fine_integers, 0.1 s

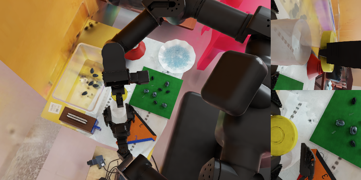R 436 -21 129, -1 0 -100, -43 90 0, 73. L 441 6 40, 45 -87 -21, -89 -46 0, 71. Camera 252 300 1317, 10 -29 -95, -95 -32 0
43591,-2060,12917,6950,-30568,22,7304,44091,590,4002,17411,-10634,14068,7095

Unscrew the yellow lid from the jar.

43888,-4990,13007,5855,-30805,24,3300,44088,610,4004,17422,-10629,14080,2925
